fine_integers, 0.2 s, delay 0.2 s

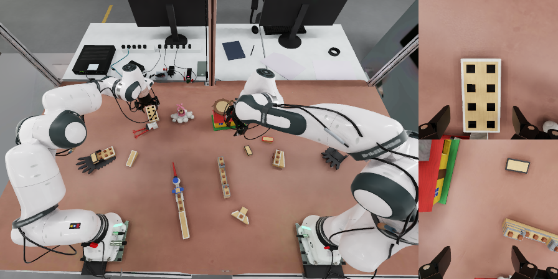R 464 -101 237, -8 25 -96, -88 -47 -4, 83. L 697 400 68, 0 0 -100, 36 -93 0, 83. Camera 1 -1 1046, 44 1 -90, 1 -100 -1
46425,-10093,23738,-25364,15129,3006,8306,69672,40023,6830,-30890,-5714,-36,8301

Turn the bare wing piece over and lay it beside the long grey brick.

46430,-10103,23738,-25365,15128,3002,8366,69437,40144,3085,-30858,-5692,-38,8356
